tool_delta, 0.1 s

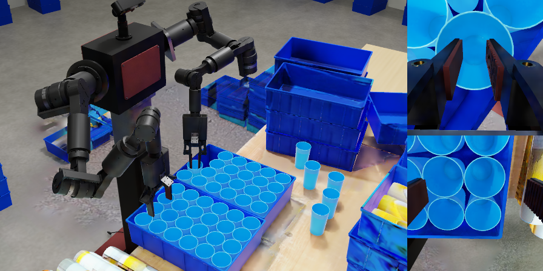R -144 1073 1144, 3 100 -1, -55 1 -84, 86. L -34 1159 1467, -1 96 -27, -100 0 2, 24. Camera 1268, 0 56 83, 100 0 0

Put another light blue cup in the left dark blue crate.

R500500500 L496501509500500500508
